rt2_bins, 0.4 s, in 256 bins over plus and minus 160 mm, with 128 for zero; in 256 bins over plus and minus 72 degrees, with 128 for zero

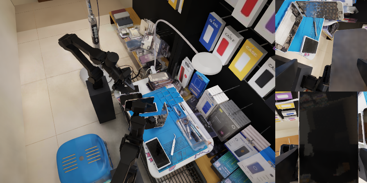R 145 -57 216, 37 90 -21, -19 -15 -97, 71. L 149 57 194, 41 -81 -43, 27 -34 90, 74. Camera -18 -472 975, 21 54 -82, 94 -35 1

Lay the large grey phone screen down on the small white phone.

0 125 141 133 143 142 129 76 134 107 144 98 135 128 0
